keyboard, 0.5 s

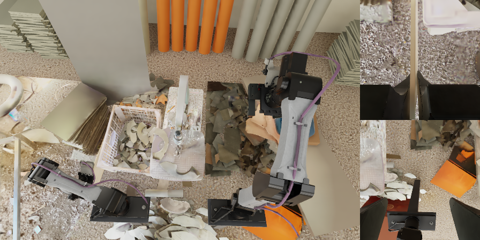R 289 622 389, -1 90 43, 100 2 -2, 87. L -486 1232 332, 5 66 75, 99 8 -13, 4. Camera 1436, 1 86 50, 100 -1 0

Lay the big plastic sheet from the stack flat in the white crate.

L> d7 r58 w15 k13 q1 x4
